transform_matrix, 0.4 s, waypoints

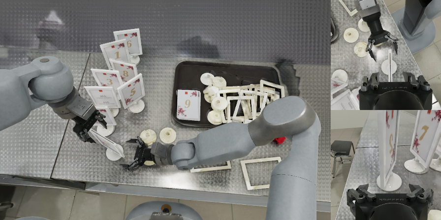R 319 200 35, 12 86 -50, 99 -13 0, 97. L 329 245 224, -8 -16 -98, -89 45 0, 58. Camera 99 4 920, 44 3 -90, 7 -100 0
right matrix: 0.068 0.991 0.116 0.319 0.500 -0.134 0.856 0.200 0.863 0.000 -0.504 0.035; gripper: 0.097
left matrix: -0.441 -0.894 -0.076 0.329 -0.880 0.447 -0.157 0.245 0.175 -0.002 -0.985 0.224; gripper: 0.058

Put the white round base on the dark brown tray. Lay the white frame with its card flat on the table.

right matrix: 0.066 0.991 0.118 0.328 0.500 -0.135 0.855 0.237 0.863 0.002 -0.505 0.006; gripper: 0.090
left matrix: -0.446 -0.892 -0.075 0.327 -0.878 0.452 -0.158 0.242 0.175 -0.005 -0.985 0.200; gripper: 0.030
